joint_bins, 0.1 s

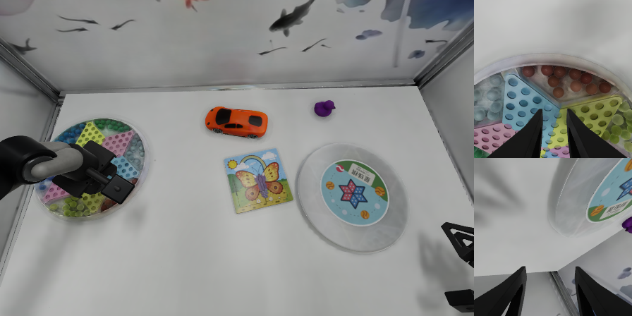R joints -38 91 -72 -95 -61 0 10, 377 -460 86, 69 7 -72, 39 80 46, 43. L joints -42 47 -43 -80 -32 -15 -75, 501 282 66, 1 0 -100, -86 51 -1, 21. Camera 350 -4 551, 39 -2 -92, -1 -100 1

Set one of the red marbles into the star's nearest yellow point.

128 128 128 128 128 128 128 128 128 127 128 129 128 129 127 61
